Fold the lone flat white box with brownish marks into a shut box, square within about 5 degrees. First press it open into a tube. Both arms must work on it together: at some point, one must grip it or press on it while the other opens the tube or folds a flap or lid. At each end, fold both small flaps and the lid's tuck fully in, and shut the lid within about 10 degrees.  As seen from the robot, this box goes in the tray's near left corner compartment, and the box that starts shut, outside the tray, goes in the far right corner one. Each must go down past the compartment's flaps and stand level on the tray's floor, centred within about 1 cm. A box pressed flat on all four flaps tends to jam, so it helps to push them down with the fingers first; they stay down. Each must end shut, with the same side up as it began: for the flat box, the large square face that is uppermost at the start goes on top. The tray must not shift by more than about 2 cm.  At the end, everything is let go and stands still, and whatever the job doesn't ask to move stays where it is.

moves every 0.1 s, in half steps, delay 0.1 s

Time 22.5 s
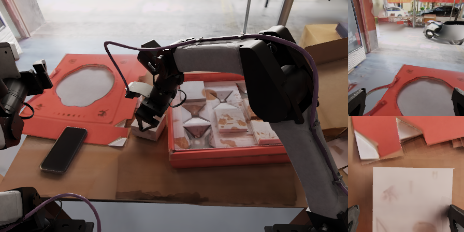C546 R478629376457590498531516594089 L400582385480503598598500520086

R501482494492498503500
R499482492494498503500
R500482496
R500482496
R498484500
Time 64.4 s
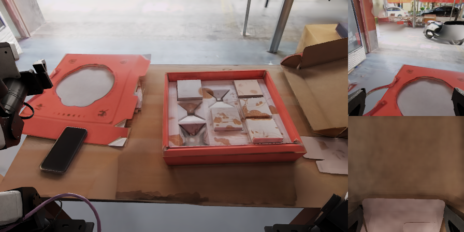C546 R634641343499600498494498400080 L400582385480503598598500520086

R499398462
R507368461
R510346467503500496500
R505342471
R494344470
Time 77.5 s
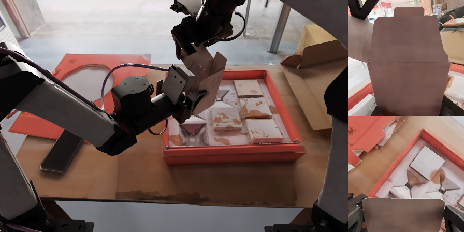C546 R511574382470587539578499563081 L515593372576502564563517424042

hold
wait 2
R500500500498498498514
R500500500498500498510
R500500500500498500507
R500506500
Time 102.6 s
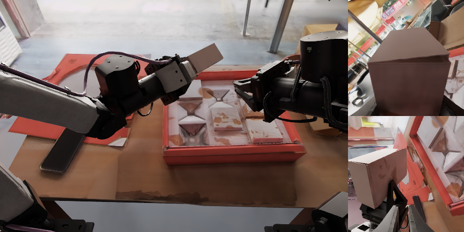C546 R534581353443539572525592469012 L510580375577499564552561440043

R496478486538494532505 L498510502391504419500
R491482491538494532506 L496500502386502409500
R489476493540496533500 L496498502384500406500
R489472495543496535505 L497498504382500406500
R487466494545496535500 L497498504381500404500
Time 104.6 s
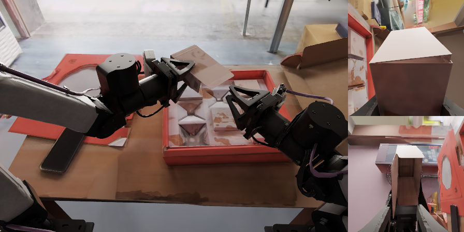C546 R530585354438490577493599508026 L510583376578503562513401489043

R494468499509498505500 L496490502
R494474499506498503500 L498492502
R498486498 L498496500
R500494498
hold
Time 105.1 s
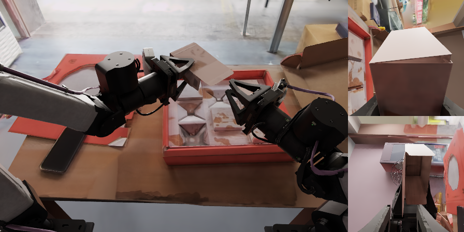C546 R530581354437486577491599511026 L509582376578502563512401489043

hold
hold
hold
R493502511
R488502518
R487500522
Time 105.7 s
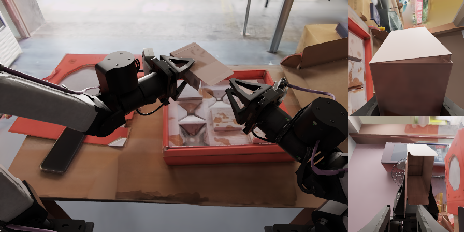C546 R529580355437485577491599511026 L509582376578502563512401489043

R488496518502500500495
R492492513502500502495
R491484511506500503494
R489488511
R493494507
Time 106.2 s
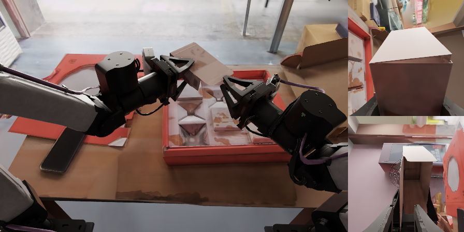C546 R526581359437487577492599509020 L509582376578502563512401488043

R497492506502500502495
R499492506502502502495
R499494506
R500500504
hold
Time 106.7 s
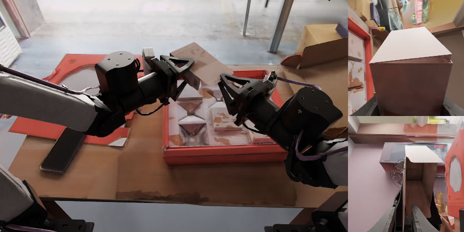C546 R525580360437486576491599510015 L509582376578502563512401488043

hold
hold
hold
hold
hold
hold
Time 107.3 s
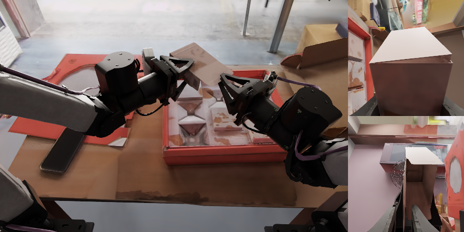C546 R526580360437486577491599511015 L509582376578502563512401488043

hold
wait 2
R498504502500500500495
R497504504500500500495
R497504504500500500495
hold
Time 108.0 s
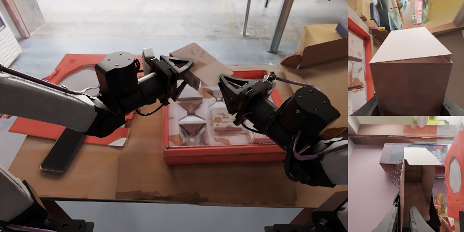C546 R525581361437487577491599510009 L509582376578502563512401488043

R498478500 L500500500491500493500
R498462502 L500500500482500484500
R495448507 L500500500473500477500
R491448511 L500500500467500474500
R486464518496500497500 L500502500464500472500
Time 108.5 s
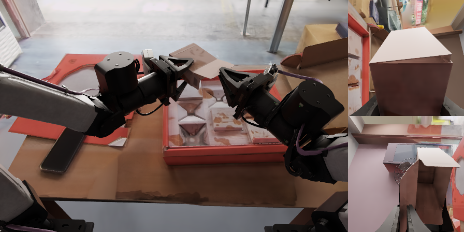C546 R524573361438482576488598514006 L509582376578502562505400497043

R485474522493500495500 L500504500462500470500
R481478527493500495500 L502504500462500470500
R477478529493500495500 L502504502460500471500
R476484531493500495500 L500506502462500472500
R477490529495500495500 L500506502465500474500
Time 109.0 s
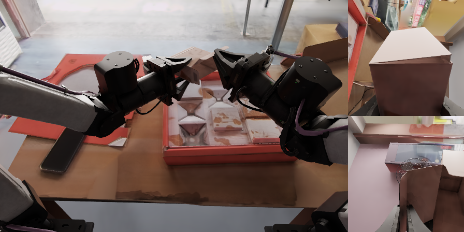C546 R520565366437483576489599513006 L509582376578501562488402517043

R481496525495500495500 L502506502469500478500
R484500520496500497500 L502506500473500481500
R486502518 L502506500478500485500
R486502518 L502506500480500486500
R486500518 L502506500480500488500
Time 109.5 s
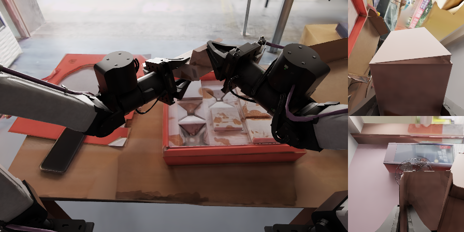C546 R517565370437485576490599511006 L509582376578501562478407529043

R488496516 L502506500482500488500
R491496511 L502506500485500492500
R495500507 L504506500489500493500
R497502504 L504504498492500497500
R497502504 L504504498494500497500
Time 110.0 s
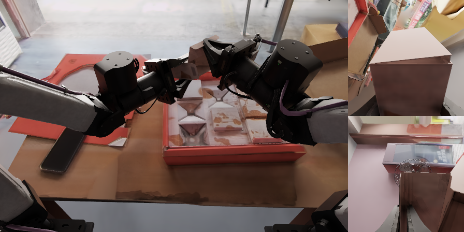C546 R516564372437485576490599511006 L509582376577501563473410534043

R497502504 L504504498494502499500
R496502502 L504504498
L504502498
L504502498
hold
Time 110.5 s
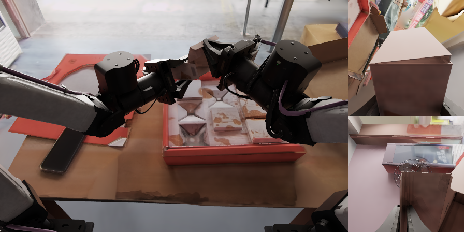C546 R516565372437485577490599511006 L509582376577502563472411537043

hold
hold
hold
hold
hold
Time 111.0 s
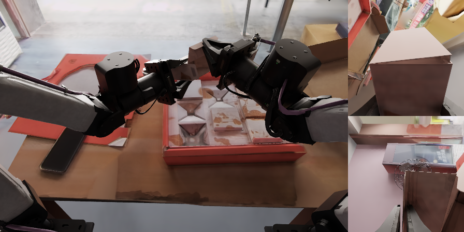C546 R516564372437485576490599511006 L509583376577503563473411537043

hold
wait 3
R500500502
R498502502
hold
hold
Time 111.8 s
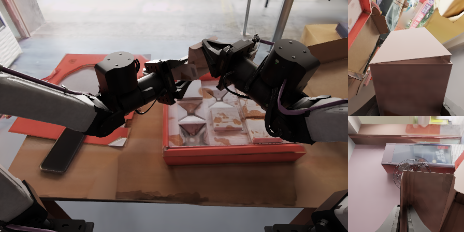C546 R515565372437486577491599510006 L509583376577503563473411537043

L502496500
R502498500 L500496500
R502496498502500500506 L500494502
R504496498502500500506 L500494502
R511498489 L502496500
R518500480
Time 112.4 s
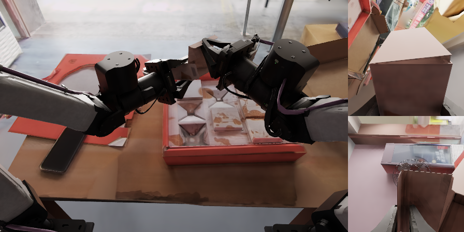C546 R515565372437486577491599511011 L509583376578503563473411537043

R531504472
R540514467
R569568469496500499496 L498500500536498528500
R592616475496500497500 L498500500569498556500
R583648506494500497495 L498500502596498579500
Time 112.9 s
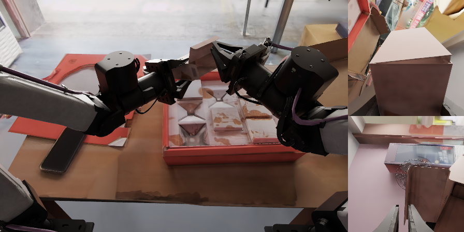C546 R526571368439486578492599512006 L509582376578502563481405526043

R556634527498494502495 L498502502610498589500
R512552535509490509500 L498502502583498568500
R487486524518488512500 L498502502554498542500
R472422505528490515500 L498502502527498523500
R469422508526492513500 L498502500513498510500
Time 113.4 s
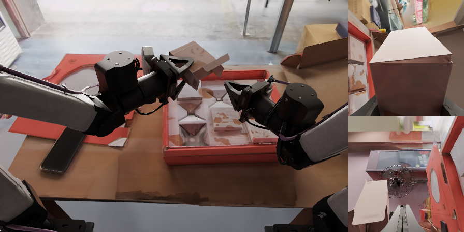C546 R531591376439492579494600506000 L509581376577502563517403482043

R463460496511496509506 L498504500507500507500
R463486491 L498504502
R464494488 L498504502
R471494492 L500504498
R488498499498506502500 L500504498
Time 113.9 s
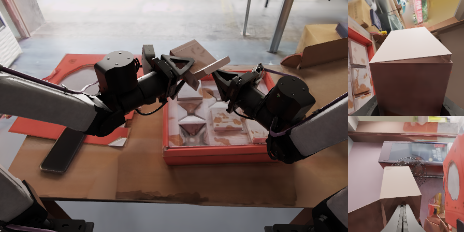C546 R522585374435485574490599511000 L509581376577502563520405478043

R499502504498506500500 L500504500
R507506509498508498500 L500504500
R507506507498506498500 L500504500
R507508505 L502504498
R504508503
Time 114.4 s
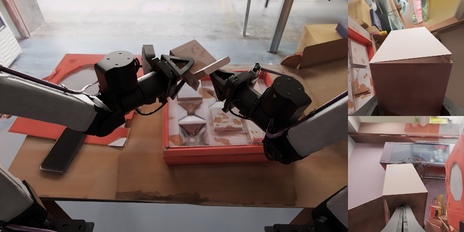C546 R521584374436485576490599512000 L509581376577502563520405478043

R514516480 L500504500
R521520455
R512524430
R498508418
R465492416507500505500
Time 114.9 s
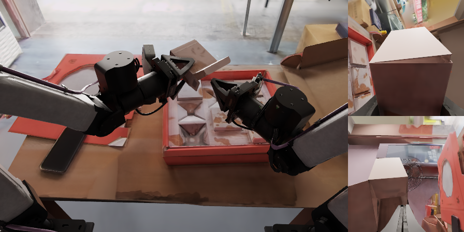C546 R521590366436490576493599508000 L509581376578502563520404478043

R444486420507504505500
R448482456507508505500
R467480496504514503500
R490476535504516503500
R497476545502512504500
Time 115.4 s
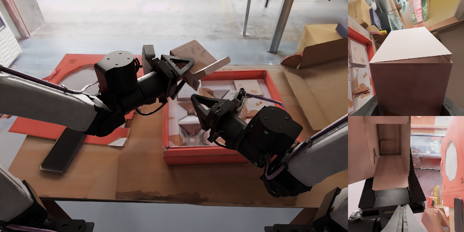C546 R509587357435486575491599511000 L509581376578502563520404479043

R507488541500506502500
R515500542
R519502540
R514500535
R506500519498494500500
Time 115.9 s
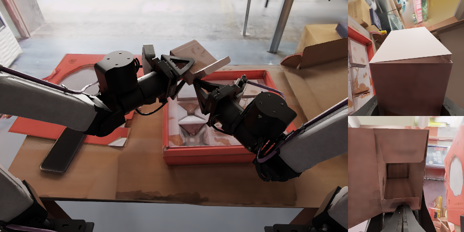C546 R512585366440485579492599512000 L509581376578502563520404479043

R497502506498492500500
R494504497496492500500
R493504495496492500500
R496502497498494502500
R496498497498494502500
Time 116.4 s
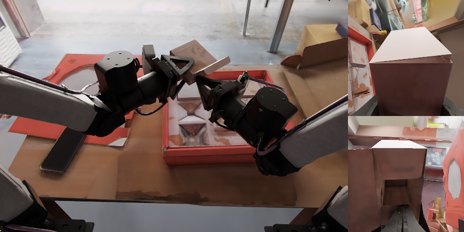C546 R513586367439486578493599512000 L509581376578502563520404479043

R518504486
R541512473
R575478453
R595434438
R569430451505498505500
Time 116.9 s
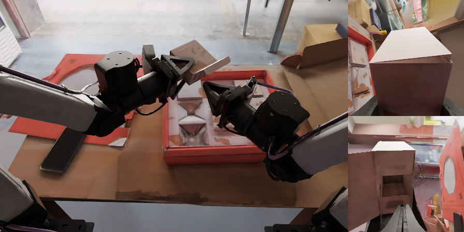C546 R522581362439484577490599513000 L509581376578502563520404479043

R529484474496496499500
R492564501478494485500
R487574508476496483500
R498540498487498492500
R503518496
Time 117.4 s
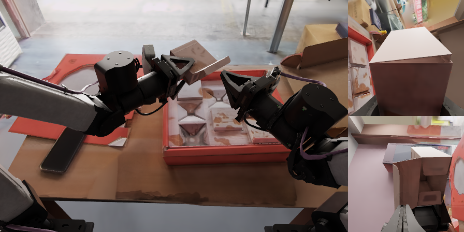C546 R526577359438485577490599512000 L509581376578502563520404479043

R503512496
R504506498
hold
hold
hold
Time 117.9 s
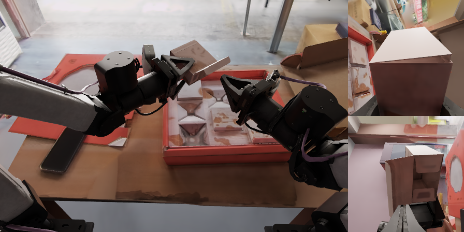C546 R526578358437486577491599511000 L509581376578502563520404479043

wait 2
R500470502500500500516 L500502500480500482500
R500440504500500500516 L500500500459500465500
R501432506502500502511 L500500500457500465500
R488434520 L500494500446498454500
R476464533 L500492500437498445500
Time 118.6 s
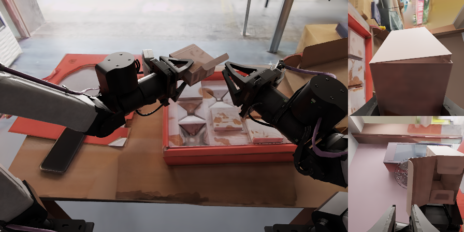C546 R526569358438483576489598514016 L509583376578503563506400497043

R465476543494500497500 L500492500428498438500
R465472545 L500492500428498436500
R476472531 L500492500446498452500
R477470525 L502492498466498468500
R477470523504500503500 L502492498482500482500
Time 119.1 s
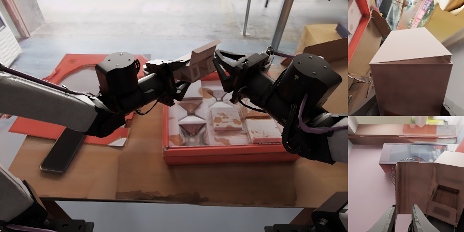C546 R521569366437489577493599508016 L509583376578503562477409533043

R480470519506500503500 L500492500491498489500
R482468518507500505500 L500492500495498493500
R484464516509502505500 L500492500
R482460518509502507500 L500492500
R482460516511502507500 L498492502
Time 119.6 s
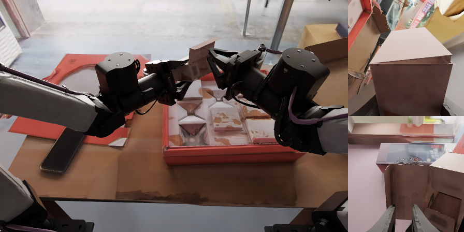C546 R518569369436491576494600506016 L509583376578503563473411538042

R490462513511502507500 L498492502
R490464513509502505500 L498492502
R488462516509502505500 L500492500
R488462516509502505500 L500492500
R490468513509502505500 L500492500
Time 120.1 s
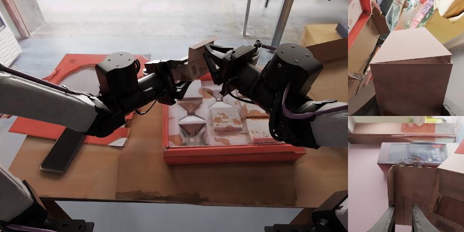C546 R516568371436490576493599507016 L509583376577503564472412538042

R493470507509502505500 L500492500
R495470505509502505500 L500492500
R497468504509502505500 L500492500
R497468504509502505500 L500492498
R497472504509502505500 L502494498
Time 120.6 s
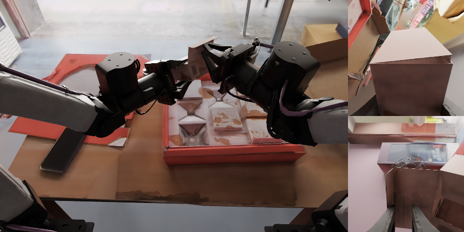C546 R516567372436489576492599508016 L509583376577503564472412537042

R498480502506502503500 L500494500
R500490502 L500494500
L500494500
L500494498
L500494500
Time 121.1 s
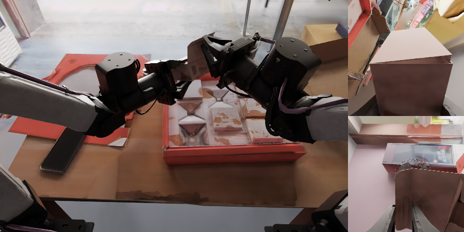C546 R516564372437485576490599511016 L509583376577503564472412537042

L500494500
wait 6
R503504494
R507506489
R510506487
R514506482498500500510
R516510480498500498510
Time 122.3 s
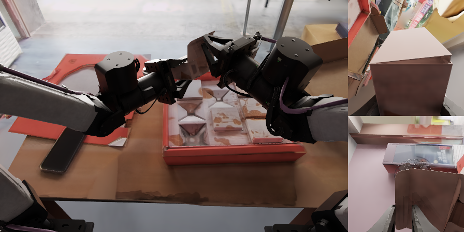C546 R516562371437484576490599513021 L509582376577502564472411537043

R516516480496500499506
R514520484494500497500
R511522489494500497500
R507524493494500497500
R505526495494500497500
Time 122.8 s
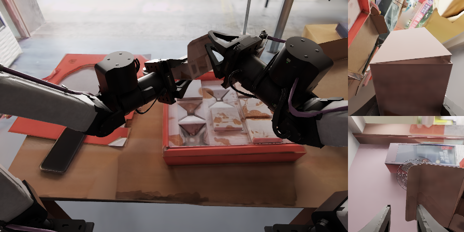C546 R518561369438483576489599513026 L509582376577502564472411537043

R505526495494500497500
R505524495494500497500
R505520495
R504508498
hold
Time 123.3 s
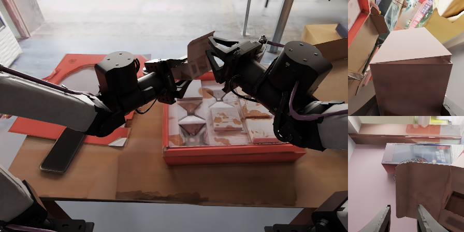C546 R518564369437486577491599511026 L509582376577502564472411537043

hold
hold
R497494504500500502496
R491488511
R488488516500500500495
R484486520
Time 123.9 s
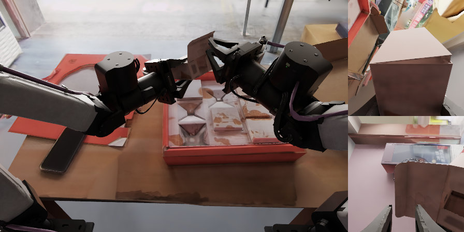C546 R518565369437487577492599510022 L509582376577502564472411537043

R483482522
R484480520
R486480518
R486480516
R490478513
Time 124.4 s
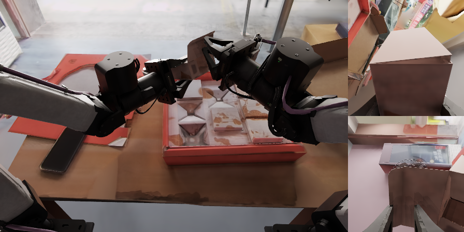C546 R516565372437488577493599509021 L509582376577502564472411537043

R491480511
R493478507504500503500
R493478507504500503500
R493478507504500503500
R493478507504500503500
R495482505
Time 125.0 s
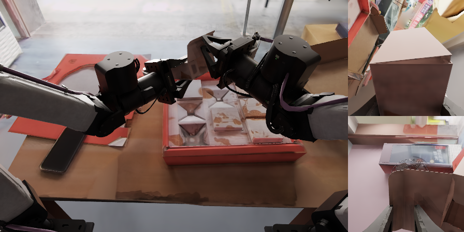C546 R515564373437488577492599509021 L509582376577502564472411537043

R496488502
R498494500
R500496498
R500496498
R500496498
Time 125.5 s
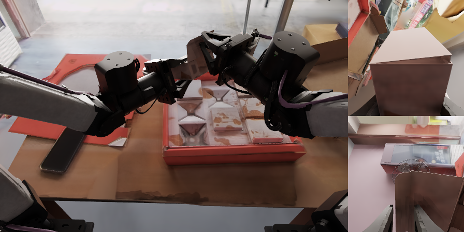C546 R515563373437487577492599510021 L509582376577502564472411537043

hold
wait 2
R500504500
R500506500
R500510500
R500516500
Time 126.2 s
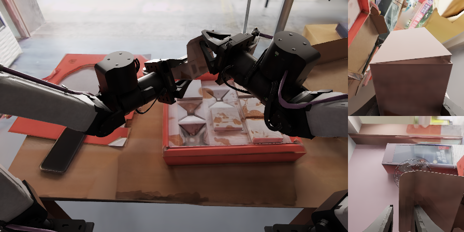C546 R515562373437485577491599512021 L509582376577502564472411537043

R502522498
R503526496
R503532496
R505536493
R505536493
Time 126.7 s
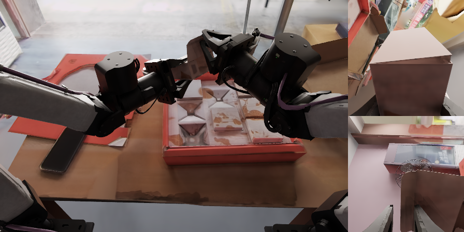C546 R515562373438484576490599513021 L509582376577502564472411537043

R505534493
R505530495
R503528496
R503526496
R504528498
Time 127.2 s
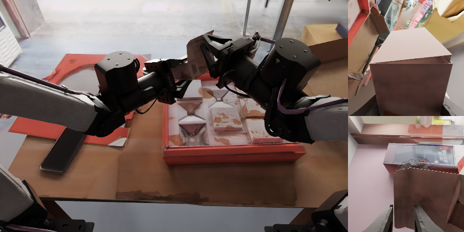C546 R515563372438484576490599513021 L509582376577502564472411537043

R502526498
R502526498
R502526498
R502524498
R502520498
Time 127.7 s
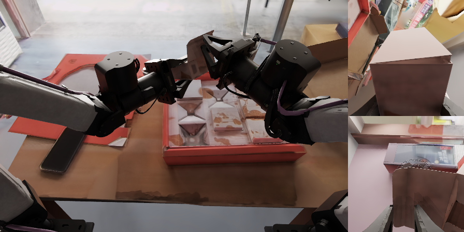C546 R516565372437485576490599512021 L509582376577502564472411537043

R502510500
R502506500
R502504500
R502502498
R504500498
hold
R504498498
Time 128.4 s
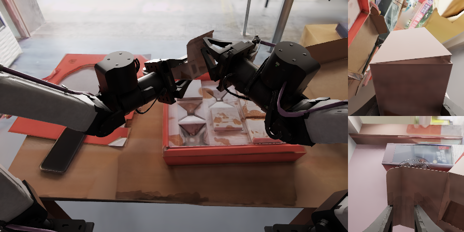C546 R516565372437485577491599511021 L509582376577502564472411537043

hold
hold
hold
hold
hold
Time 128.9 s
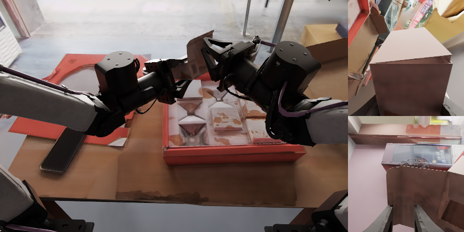C546 R516565371437486577491599511021 L509582376577502564472411537043

hold
hold
hold
R500496500
R500494500
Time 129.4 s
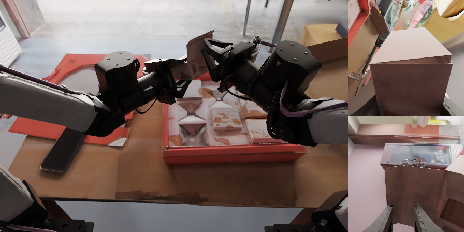C546 R516566371437487577492599510021 L509582376577502564472411537043

R500494500
R509494491502500502504
R518496480
R532502462 L500500500523500519500
R542520448 L500500500545500537500
R538542451493498495500 L500500500563500551500
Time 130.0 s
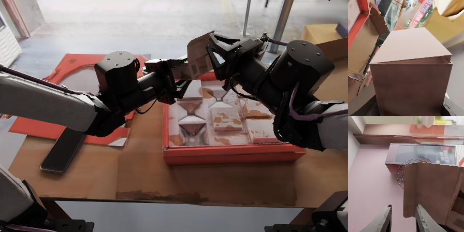C546 R521562366438482576489598514024 L509582376577502564477407530043

R531554458493498495500 L500500500572500558500
R522566467491498493500 L500500500576500563500
R520574469491498493500 L502502498579500565500
R519572472493498495500 L502502498581500567500
R519570473496498497500 L500502500583500568500
